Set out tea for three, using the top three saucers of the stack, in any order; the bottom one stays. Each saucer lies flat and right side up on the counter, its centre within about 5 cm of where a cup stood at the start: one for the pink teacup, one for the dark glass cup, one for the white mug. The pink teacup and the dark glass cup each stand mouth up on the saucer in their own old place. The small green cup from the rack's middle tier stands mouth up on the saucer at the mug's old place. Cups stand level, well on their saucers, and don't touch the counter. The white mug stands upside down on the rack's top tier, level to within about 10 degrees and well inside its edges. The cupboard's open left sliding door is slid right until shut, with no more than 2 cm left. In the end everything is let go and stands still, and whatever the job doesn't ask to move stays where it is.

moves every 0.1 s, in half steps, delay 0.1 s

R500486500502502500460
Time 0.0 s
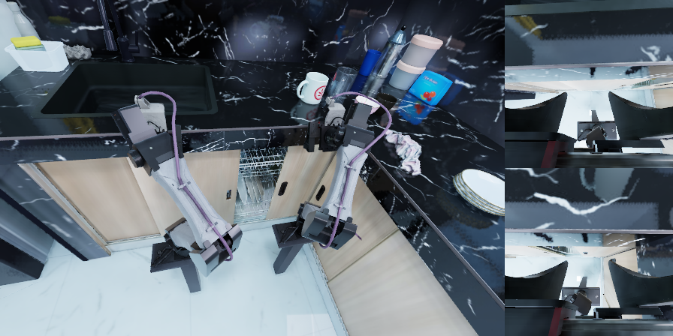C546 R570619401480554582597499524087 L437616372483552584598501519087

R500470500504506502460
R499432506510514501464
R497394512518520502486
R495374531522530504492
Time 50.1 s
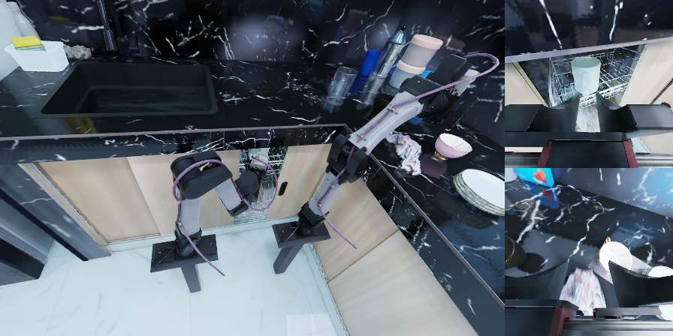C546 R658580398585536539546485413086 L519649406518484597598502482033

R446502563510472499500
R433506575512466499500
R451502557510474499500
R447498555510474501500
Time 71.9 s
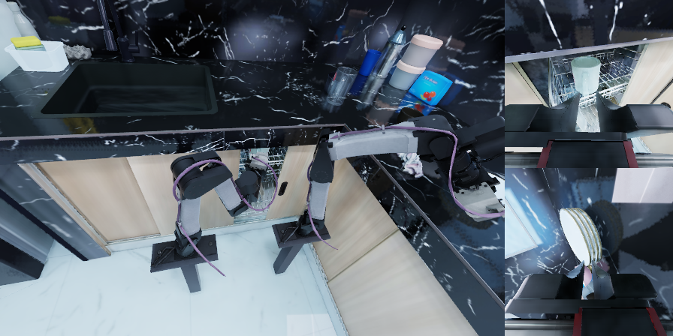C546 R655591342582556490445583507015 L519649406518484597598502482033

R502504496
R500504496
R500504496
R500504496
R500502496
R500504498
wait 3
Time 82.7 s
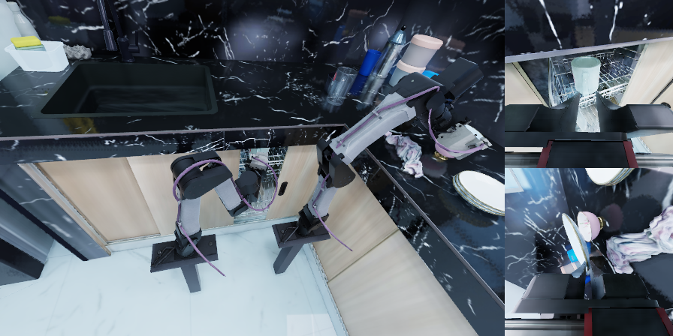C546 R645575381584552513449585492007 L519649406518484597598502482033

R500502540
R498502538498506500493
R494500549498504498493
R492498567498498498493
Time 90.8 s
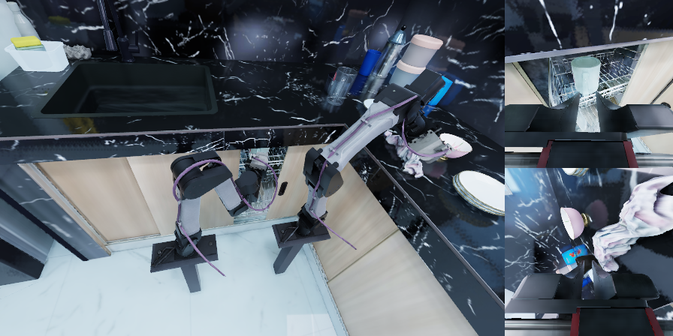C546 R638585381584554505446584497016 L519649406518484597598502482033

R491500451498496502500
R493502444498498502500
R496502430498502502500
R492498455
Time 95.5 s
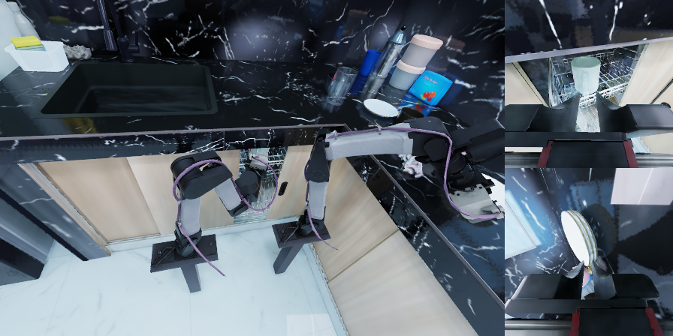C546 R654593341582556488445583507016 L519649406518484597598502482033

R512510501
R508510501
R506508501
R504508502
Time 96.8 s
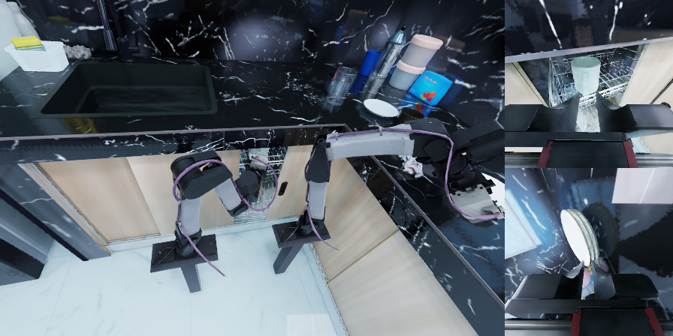C546 R655593342583555489445583507016 L519649406518484597598502482033

R502506496
R502506496
R502504496
R500504498
R500504498
hold
R498502498498500502484
R498502498498500502484
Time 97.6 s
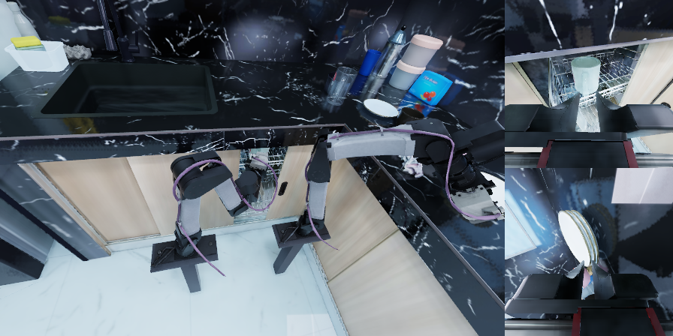C546 R655594341582556489445583508011 L519649406518484597598502482033

R498498500500500500495
R496494502500500498495
R496496502500500498495
R496490502
R494486503
R486478503
R480472504
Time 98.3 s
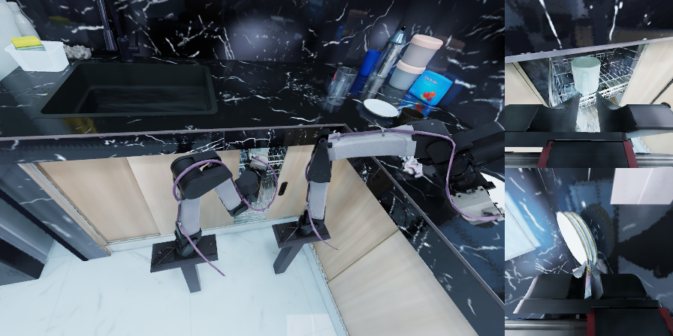C546 R655595341582557488444582508005 L519649406518484597598502482033

R476470506
R478468506
R477468508497496494495
R475466508497496492495
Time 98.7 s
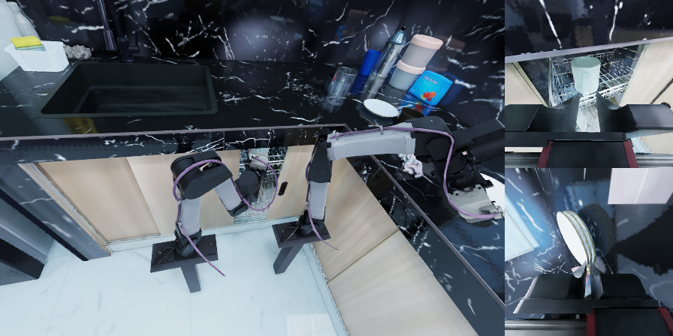C546 R653594342580559488442581509005 L519649406518484597598502482033

R475466508497496492495
R473466509497496492495
R475466508497496490495
R479466510499496490495
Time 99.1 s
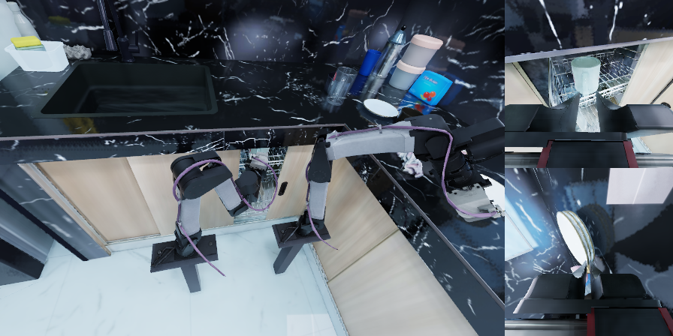C546 R652594341579560488441580509005 L519649406518484597598502482033

R483466510499496490495
R483466510499496490495
R483466510499496490495
R485466509499496488495
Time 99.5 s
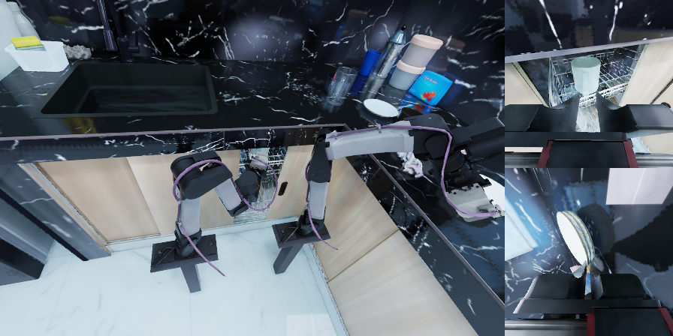C546 R651594341579560488441580508005 L519649406518484597598502482033

R487468507499498488495
R491470509499498490495
R495474509499498490495
R499480506501498492495
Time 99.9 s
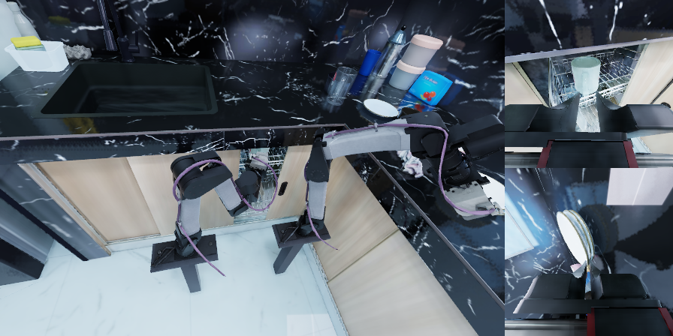C546 R649592342580559487442581507005 L519649406518484597598502482033

R501486506501498494495
R504490502
R504492500
R504496498
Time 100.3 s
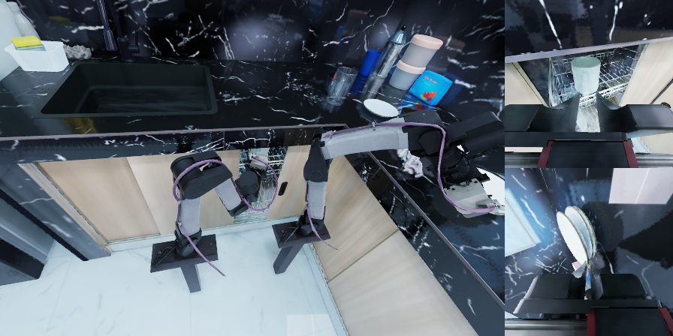C546 R649591343581557489443582507005 L519649406518484597598502482033

hold
hold
hold
R502502500500502500514
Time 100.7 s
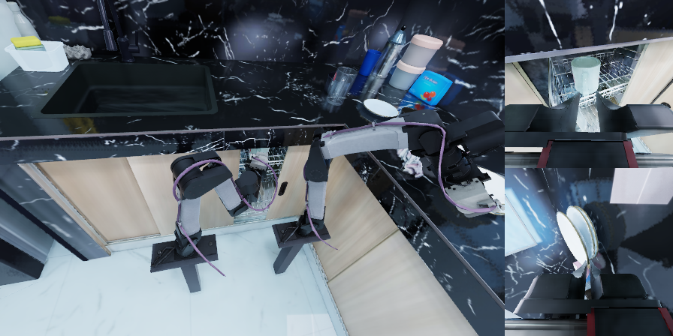C546 R649590342582556489444583507005 L519649406518484597598502482033

R502502500500500500513
R500504500500500502511
R498508500
R500508500
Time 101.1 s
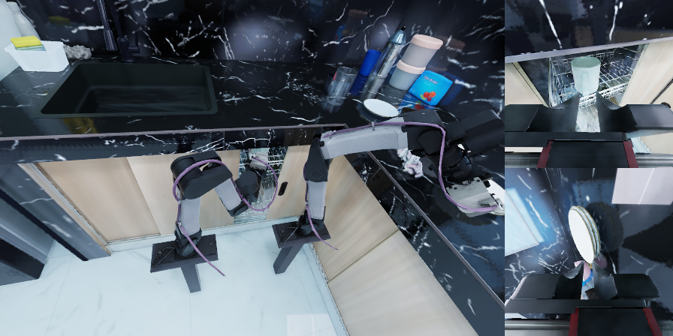C546 R649589342583555488446584507018 L519649406518484597598502482033

R500510500
R500510500
R500510500
R500508500
R500506500
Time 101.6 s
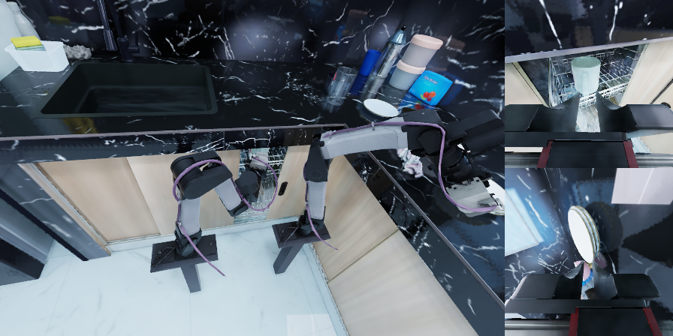C546 R649589342583555488445583507018 L519649406518484597598502482033

R502506500
R502504498
R502504498
R502504498
R502504498
R502504500
R502504500
R502504498
R502504498
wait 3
R500508500
R502514502
R508520501
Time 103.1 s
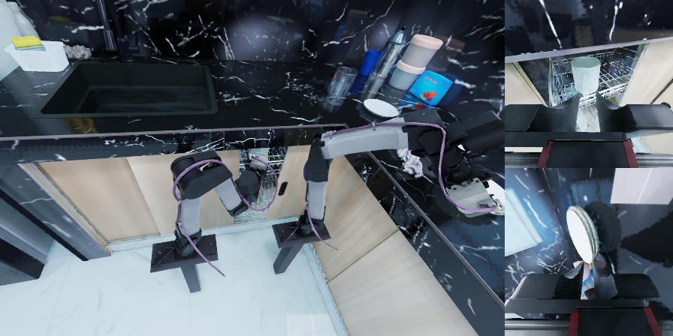C546 R649590342582556489444583507018 L519649406518484597598502482033

R512520501
R510514501
R506508503
hold
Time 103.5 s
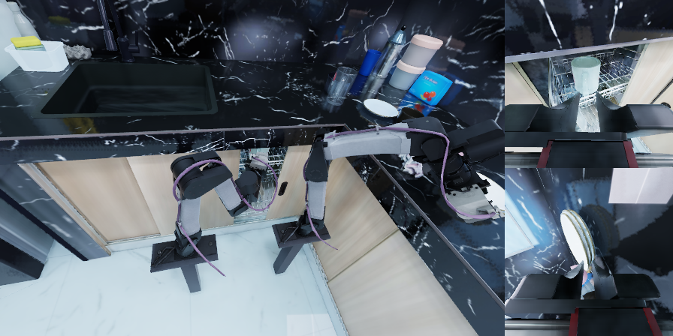C546 R652594342581557489443582507018 L519649406518484597598502482033

R498496504
R498496502
R496496502
R496494502
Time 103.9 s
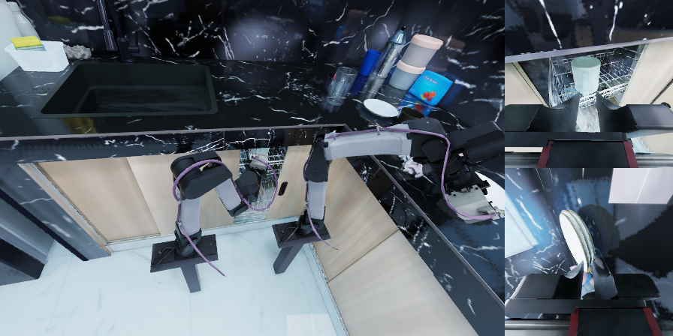C546 R652595342581557489443582507018 L519649406518484597598502482033

R496494502
R496494500500502498482
R496496500502502498482
R500498500502502500493
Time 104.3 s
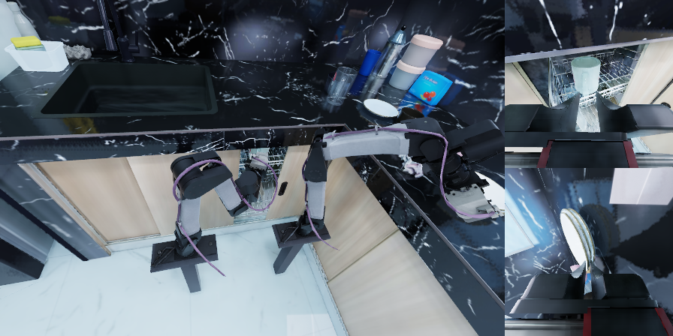C546 R652594342582556489444583506008 L519649406518484597598502482033

R500500500502500500493
R500500500500500500493
R498490500
R498480500
R496458500
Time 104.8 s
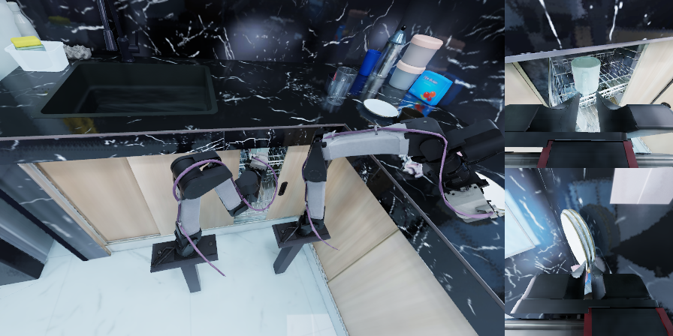C546 R652594342582556489444583508007 L519649406518484597598502482033

R496436500
R500432500
R504436500497500492493
R502454500497500492493
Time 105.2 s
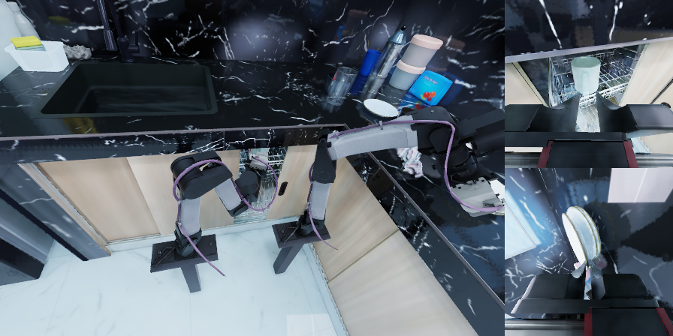C546 R651588342580559489442581508007 L519649406518484597598502482033

R504470500497500492493
R502480500499498494493
R502480500
R502480500
R502480500
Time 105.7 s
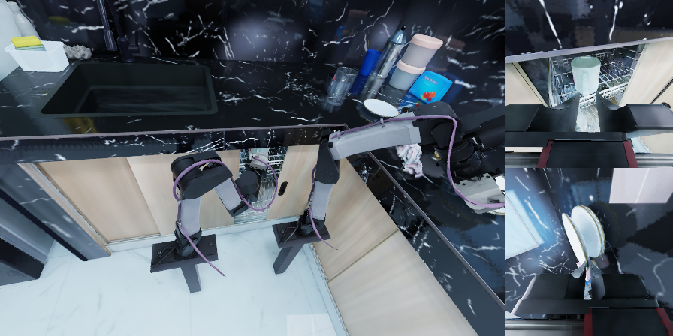C546 R651586342581558488442581508007 L519649406518484597598502482033

R502484502
R500490502
R500496502
hold
